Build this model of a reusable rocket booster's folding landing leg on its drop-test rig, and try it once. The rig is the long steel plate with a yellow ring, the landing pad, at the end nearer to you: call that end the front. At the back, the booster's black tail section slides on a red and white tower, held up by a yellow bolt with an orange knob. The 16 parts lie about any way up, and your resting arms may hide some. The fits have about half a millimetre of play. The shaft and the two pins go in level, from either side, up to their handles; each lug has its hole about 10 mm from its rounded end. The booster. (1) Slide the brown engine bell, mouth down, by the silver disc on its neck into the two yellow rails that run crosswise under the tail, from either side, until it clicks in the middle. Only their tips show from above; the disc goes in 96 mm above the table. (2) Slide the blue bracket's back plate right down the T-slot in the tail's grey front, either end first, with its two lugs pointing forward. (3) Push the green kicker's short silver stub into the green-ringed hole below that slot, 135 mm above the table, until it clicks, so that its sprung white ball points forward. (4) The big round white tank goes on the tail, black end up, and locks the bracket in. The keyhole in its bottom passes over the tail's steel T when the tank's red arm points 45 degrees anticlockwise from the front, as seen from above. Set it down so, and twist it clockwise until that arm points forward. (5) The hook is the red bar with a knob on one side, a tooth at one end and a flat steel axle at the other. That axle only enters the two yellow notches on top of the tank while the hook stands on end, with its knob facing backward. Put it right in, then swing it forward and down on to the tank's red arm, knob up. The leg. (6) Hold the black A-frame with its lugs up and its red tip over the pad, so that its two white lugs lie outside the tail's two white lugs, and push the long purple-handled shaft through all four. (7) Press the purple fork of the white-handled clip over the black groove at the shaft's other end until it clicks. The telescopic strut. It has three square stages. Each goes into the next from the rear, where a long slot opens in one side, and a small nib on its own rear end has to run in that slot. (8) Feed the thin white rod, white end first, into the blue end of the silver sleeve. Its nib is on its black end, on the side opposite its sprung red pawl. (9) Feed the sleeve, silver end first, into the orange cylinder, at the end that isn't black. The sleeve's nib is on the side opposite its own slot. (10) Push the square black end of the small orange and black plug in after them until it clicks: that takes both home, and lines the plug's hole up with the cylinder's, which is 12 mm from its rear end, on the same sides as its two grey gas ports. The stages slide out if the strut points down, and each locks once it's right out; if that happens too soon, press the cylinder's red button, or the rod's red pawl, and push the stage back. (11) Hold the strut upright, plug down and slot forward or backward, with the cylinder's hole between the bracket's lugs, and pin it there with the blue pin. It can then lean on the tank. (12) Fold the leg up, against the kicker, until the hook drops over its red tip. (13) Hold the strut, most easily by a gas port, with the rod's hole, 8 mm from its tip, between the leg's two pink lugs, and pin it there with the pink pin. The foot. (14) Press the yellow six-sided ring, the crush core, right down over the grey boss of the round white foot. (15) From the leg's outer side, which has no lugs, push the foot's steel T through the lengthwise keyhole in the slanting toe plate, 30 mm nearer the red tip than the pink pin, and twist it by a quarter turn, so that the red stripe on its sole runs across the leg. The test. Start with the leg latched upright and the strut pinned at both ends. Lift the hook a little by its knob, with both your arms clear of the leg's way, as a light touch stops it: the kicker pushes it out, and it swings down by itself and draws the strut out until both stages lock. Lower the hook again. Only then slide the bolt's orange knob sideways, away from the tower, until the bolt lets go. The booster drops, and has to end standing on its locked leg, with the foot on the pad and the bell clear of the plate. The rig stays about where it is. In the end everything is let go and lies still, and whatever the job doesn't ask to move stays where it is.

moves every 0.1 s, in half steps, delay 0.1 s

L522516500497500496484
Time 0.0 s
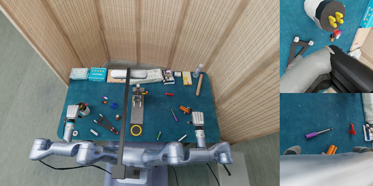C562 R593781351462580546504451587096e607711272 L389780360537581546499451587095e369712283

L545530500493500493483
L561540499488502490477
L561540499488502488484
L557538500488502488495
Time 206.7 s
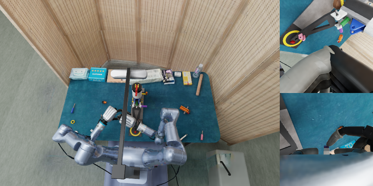C562 R468774346463576553412453505020e541723333 L466777351578560516536435567017e384734307

R500498500500500500495e488498500
R500498500500500500495
R500500500500500500495
hold
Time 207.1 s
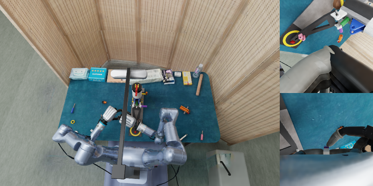C562 R467775347463576553412453506009e540723333 L466777351578560516536435567017e384734307

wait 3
L500500500500500500528
L500500500500500500528
L500500500500500500518
L500500500500500500506
hold
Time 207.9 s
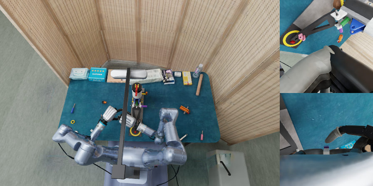C562 R467774347463576553412453506009e540723333 L466777351578560516536435567034e383733307

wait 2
L485490497
L472478493
L464474492
L466474492
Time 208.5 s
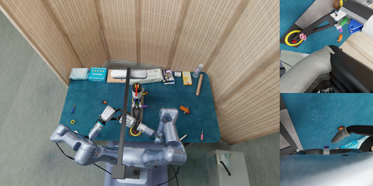C562 R467774347463576553412453506009e540723333 L461774350578560516536435567034e381730307

L479486496
L494496499
hold
hold
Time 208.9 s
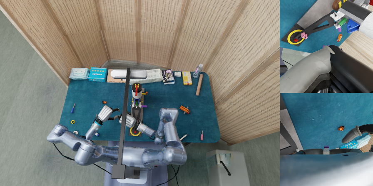C562 R467774347463576553412453506009e540722333 L459772349578560516536435567034e379727305

R513516514505502491495 L482500491
R527534528509502480495 L463502484
R534540533513504471495 L449518474
R531538529515504469495 L447530465
R519524517507502481495 L463526474
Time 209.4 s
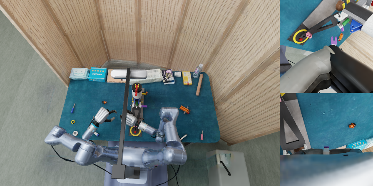C562 R472781352475577559406466505009e540721333 L452774345579559515536435567034e378726303

R520524519509502480495 L484512491
R525530524513502471495
R528536530513504467495
R522532531511504472495
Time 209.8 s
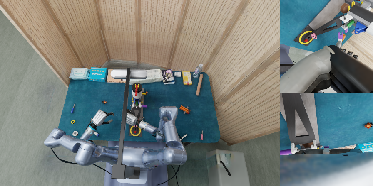C562 R477787356490575566401484504009e538718333 L449776343578560516536435567034e377728300

R514524522509502480495
R508516523506500489495
R504514522503500493495
R504512522
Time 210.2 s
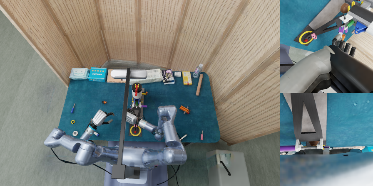C562 R480792362501572570400496505009e536717334 L448776343578560516536435567034e377728300

R503510516502500498495
R502508514501500496495
R502508512
R502506514502502498495
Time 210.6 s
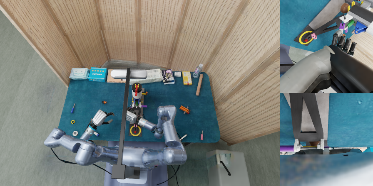C562 R480794364502572570400498505009e536717334 L448776343578560516536435567034e377728300

R502506514
R502506510502500498495
R501502506
hold
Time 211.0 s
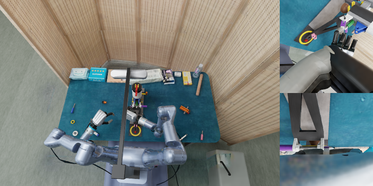C562 R480795366504571571400500505009e535717333 L448776343578560516536435567034e377728300

hold
hold
R501504504502500500495
R501506508504500497495
R501506508
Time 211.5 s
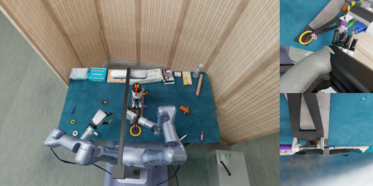C562 R480795367504570571400500505009e535717333 L448776343578560516536435567034e377728300

R501506508
R501506508
R501506506
R500504502
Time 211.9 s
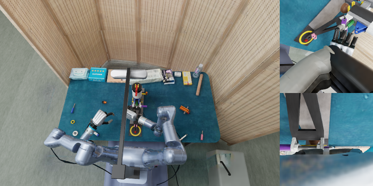C562 R480796369504569572400501505009e535718333 L448776343578560516536435567034e377728300

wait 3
R500502500
R500502502
R501502506
R501504508
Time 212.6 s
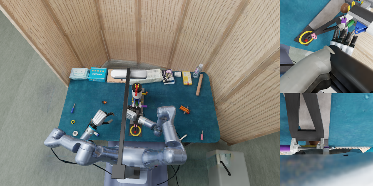C562 R480797369504569572400501505009e535718333 L448776343578560516536435567034e377728300

R501506508
R501506508
R501502504
hold
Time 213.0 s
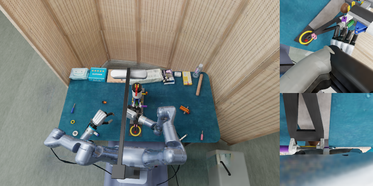C562 R481798371504569572400501505009e535719333 L448776343578560516536435567034e377728300

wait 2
R501502504
R501504508
R502506510
R500506510
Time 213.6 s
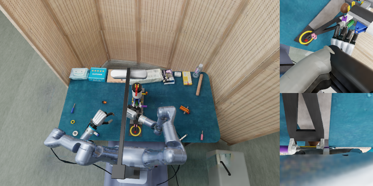C562 R481798372504570572400501505009e536719333 L448776343578560516536435567034e377728300

R501504506
hold
hold
hold
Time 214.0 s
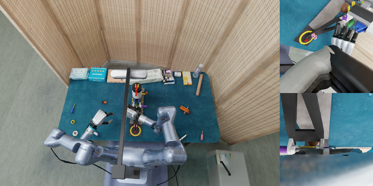C562 R481798372504569572400501505009e536719333 L448776343578560516536435567034e377728300

hold
R500502502502502500525
R500500502502502500525
R500500502500500500514
R500498502500500500505
hold
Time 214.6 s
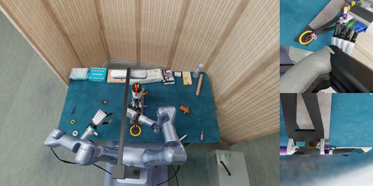C562 R481799373505569572400501506023e536720333 L448776343578560516536435567034e377728300

hold
hold
R498480476
R496458456
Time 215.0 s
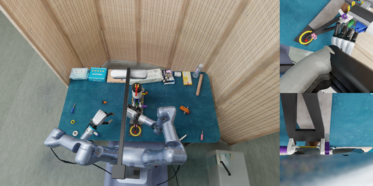C562 R481798372505569572400501506023e536719333 L448776343578560516536435567034e377728300

R492468469
R497488494
hold
hold
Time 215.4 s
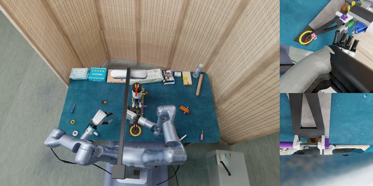C562 R481794367505569572400501506023e535716334 L448776343578560516536435567034e377728300

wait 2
R505484485498508500500 L484518489497498509500
R513466471496518499500 L467536475495496517500
R529458467487520498500 L460546468492496524496
R545458470482520499500 L462544468490498526500
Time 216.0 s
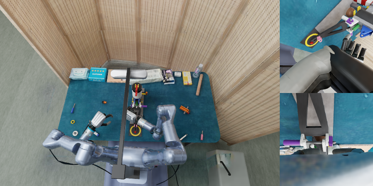C562 R484788362512572568401503515023e535712334 L443782339571568516541441569034e376726297

R545464478484518499500 L469536473492498522500
R551482487484514499500 L473532476492496522500
R564496497479510498500e526446499 L473530476490496522500
R571504502479508494500e532442496 L476528478489496520500
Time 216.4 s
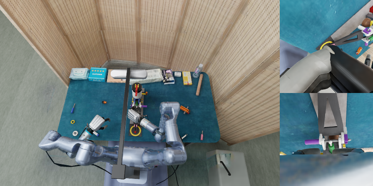C562 R493784359519580558403505524023e539703335 L438788334560579514548451573034e374723295

R571502502484502493500 L476528480492496522500
R571502498485500495500 L476528478492498522500
R577506499485500495500 L476528478490498522500
R574502491487500494500 L476530478490496524500
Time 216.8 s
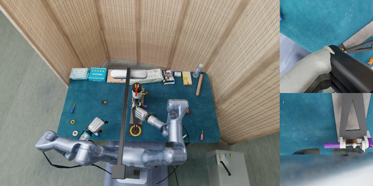C562 R509784359523586545404512525023e549691333 L432795330544589510554465576034e372718294

R575498485489500494500 L478528478490496522500
R572496481487498496500 L478528478489496520500
R545498488493498497500 L485516486494498511500
R544500484495500495500 L487516484494498513500
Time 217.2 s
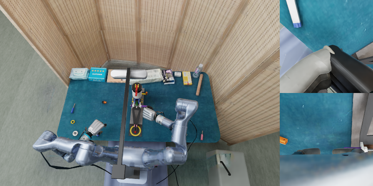C562 R521784357525589539404517524023e556684330 L428799327532595506556476579034e371716293

R554500472491500495500 L478524481493496519500
R569500467491500494500 L475528476491496520500
R541500481 L485516486494498513500
R541504477495500497500 L483520485494498513500
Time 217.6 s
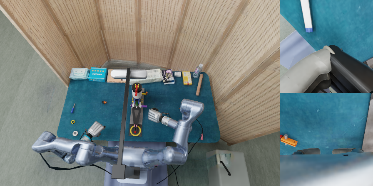C562 R531784352528590534405521523023e562681327 L424804323519598503557486581034e371715292

R550508463493502497500 L476528480493496519500
R563510456493504495500e529508493 L473534472490496522500
R557514455493504495500e530518495 L474534470491496518500
R555520454495506495500 L470536471493496516500
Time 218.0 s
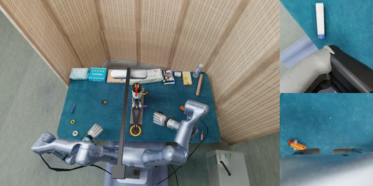C562 R541785345530590530406524523023e567682325 L418810319505600499556498582034e371716290

R553524452495508495500 L469540471493498516500
R531516470496506499500 L481524483495498509500
R527520469498508500500 L495508493
R534528462502512498500
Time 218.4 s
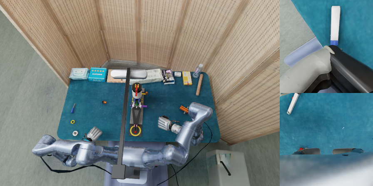C562 R550789337534590527407527526023e574687324 L414815315497600495555506583034e371718288

R544538448499516496500
R523522470498510500500
R521526470502516500500
R530534462508522499500
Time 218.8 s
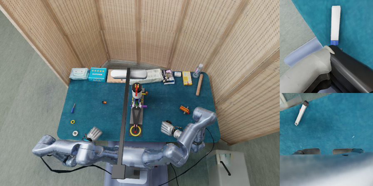C562 R556794330538589525411529534023e583697321 L414815315497600495555506583034e371718288

R532542452502526502500
R534544462509526503500
R537550465513528504500
R530540472509524503500
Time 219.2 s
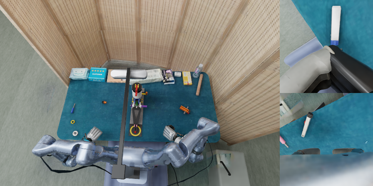C562 R563803322542588523418526550023e592714311 L414815315497600495555506583034e371718288

R530540476511524504500
R534546474517526505500
R526536477511520504500
R519526482511518506500
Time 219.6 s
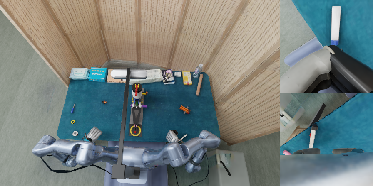C562 R569812317544587524427519565023e597729297 L414815315497600495555506583034e371718288

R522526484515518505500
R521530478513518506500
R514516487509512505500
R513512492507508503500
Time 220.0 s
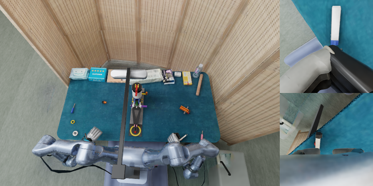C562 R573817313543586526435510575024e597738286 L414815315497600495555506583034e371718288

R513512492509508505500
R510512490507508505500
R508508490507508503500
R509506492507506503500
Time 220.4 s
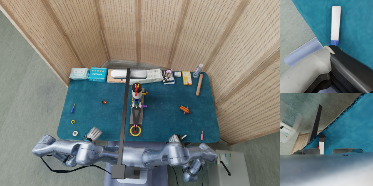C562 R576819312542586528439504579024e596742280 L414815315497600495555506583034e371718288

R509508492505506505500
R509508494505506503500
R507506495504504501500e501504469
R503504495e502500477
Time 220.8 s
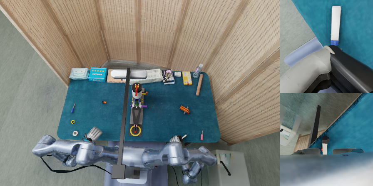C562 R577821310541586529441501581024e595743277 L414815315497600495555506583034e371718288

hold
hold
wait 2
R511520506 L495510519498502502500
R521538515500500502500 L490520538
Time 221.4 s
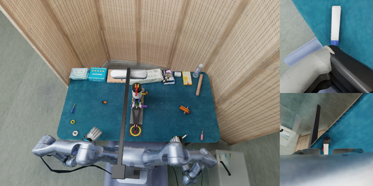C562 R578822310541586530442500581024e595744274 L413816315496600495554507584034e371718288

R518528511 L495514531
R509514505 L495522517498502502500
R505510503 L496530511
R507510503 L496528513
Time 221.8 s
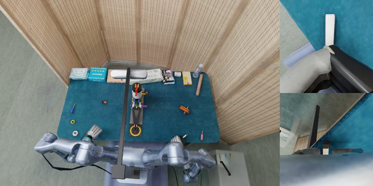C562 R580826312540587530442499581024e594746274 L412820320495600493554508583034e372720291

R504506501 L496522511
R502504500 L497518507
R502504500 L498516502
R502504500 L498516498
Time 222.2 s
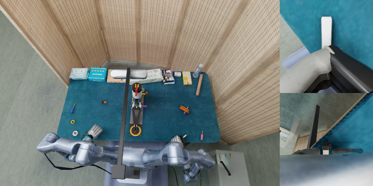C562 R581828312540587530442499581024e593746274 L412824322495600493555508583034e373723292

L498514498
R500502500 L498514498
L500510498
R502502500500502500473 L498508498
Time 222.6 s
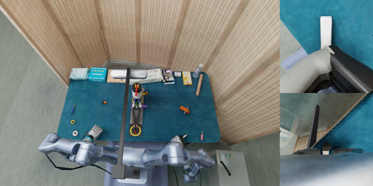C562 R581828313540587530442499581024e593746273 L412827322495600493555508583034e373725292

R502502500500500500473 L498506500
R500500500500500500493 L500504500498500500467
R500500500500500500493 L500502500498500500467
R500500500500500500493 L500500500500500500486
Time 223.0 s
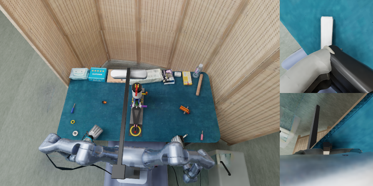C562 R581828313540586530442499581011e593747273 L411828322495600493555509583018e374726292

L500500500500502500486
L500500500500502500486
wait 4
R500474500502500498493 L500472500
R500448500502498498493 L500442500498500502490
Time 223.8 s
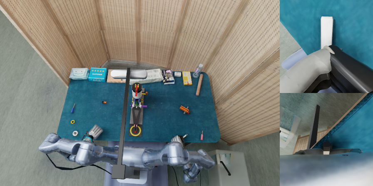C562 R581828312541586530442500581011e593746273 L411827322495600493555509583018e373724293

R498458502506492491493 L516430509494504503490
R498480502509488484493 L531434517493506505490
R496492499509486482493 L538434522491508506490
R498490498509486480493 L537444536490508504490
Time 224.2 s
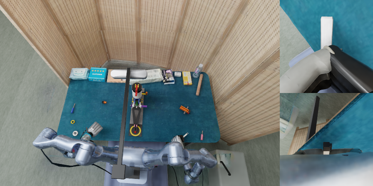C562 R581821313546581536437501578011e595744274 L413814324488599489557515581018e373711298

R496490499509488480493 L532452553491508506490
R496488499509488482493 L528456558491510508490
R496488499509488484493 L531458562493510505490
R496488501511488482493e499502480 L530462564495510505490
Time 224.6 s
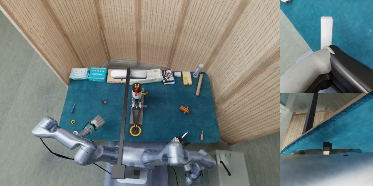C562 R581819313553571546430506572011e594745273 L417805334482597483560525576018e378697308

R496488499511486482493e500500478 L528464564497510505490
R498494498506492489493 L519476541498506502490
R498492500506494489493 L522472535498506502490
R496488501509490484493 L527462538495504505490
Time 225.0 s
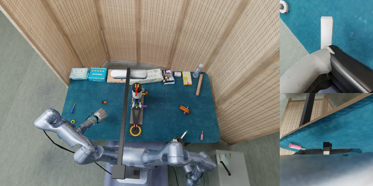C562 R580817313558560555426510566011e593746270 L421799345478595479562530573018e387684315

R496486501511488482493 L540450552497508505490
R496492499506492489493 L530470529498506502490
R496492499506492491493 L530468523498506502490
R496488501512490486493 L536456522494504503490
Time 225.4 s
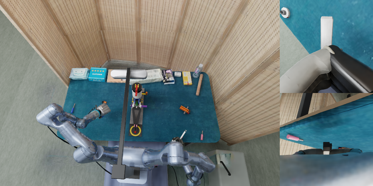C562 R579815313559551563422514561011e593747268 L426791352475594477563534570018e394674317

R494486499513488481493 L548444532497506505490
R494490499506492489493e502496486 L531466517498506502490
R494490499506492491493e503496485 L532466509499506504490
R496486501511490484493 L539456503495504505490
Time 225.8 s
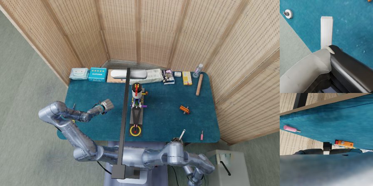C562 R578812313559540570420519557011e592747266 L433783356472593475563537568018e402665316

R494486501513490481493 L552442509497510505490
R496490501508494490493 L529466503496504503490
R496490499506492491493 L530466495497504505490
R494486499511490484493 L538458483493504507490
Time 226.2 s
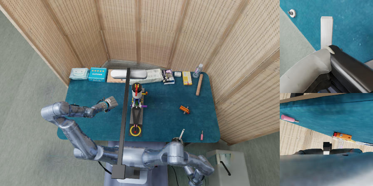C562 R578810313558529576418523553011e591748265 L441774356469591474564541565018e411657312

R492484499513488483493 L550446485495510507490
R494490499506492491493 L527468491497506505490
R494490501508492490493 L526466497497506507490
R492486501512490486493 L536456496493506507490
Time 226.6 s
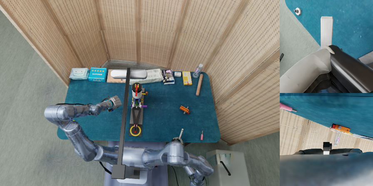C562 R576808313555518582417528549011e590749264 L448765354464589472565546561018e421650306

R490482500513490481493e500498488 L549444502494510509490
R494488499508494490493e502496487 L527466501495504507490
R496490501508494490493 L525466514497504507490
R492484501512490486493 L534458518493506507490
